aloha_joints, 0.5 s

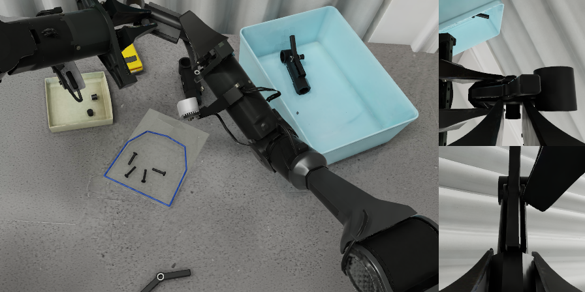R joints 22 109 -71 -21 -61 -85, 462 -17 267, 67 62 41, -47 -7 88, 30. L joints -17 96 -99 -53 41 -94, 442 52 290, 61 -72 -31, 77 45 46, 13. Camera 0 -3 714, 50 -10 -86, -2 -99 11
[-0.295, 1.681, -1.720, -0.932, 0.717, -1.638, 0.13, 0.385, 1.898, -1.240, -0.360, -1.057, -1.488, 0.30]

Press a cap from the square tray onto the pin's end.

[-0.283, 1.607, -1.770, -0.829, 0.811, -1.724, 0.26, 0.385, 1.896, -1.241, -0.363, -1.062, -1.486, 0.00]
